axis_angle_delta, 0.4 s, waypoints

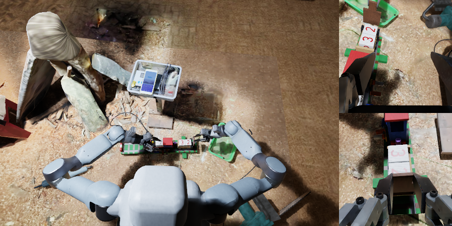R 412 -199 223, -5 71 -70, 100 3 -4, 26. L 334 40 316, -8 -86 -51, -95 -10 31, 71. Camera 25 -30 1568, 40 1 -92, 3 -100 0

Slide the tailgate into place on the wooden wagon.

right position: 0.6 1.0 -0.4; rotation: -0.07 0.99 -0.08 5.2; gripper: 0.0
left position: 0.0 0.0 0.0; gripper: 7.2
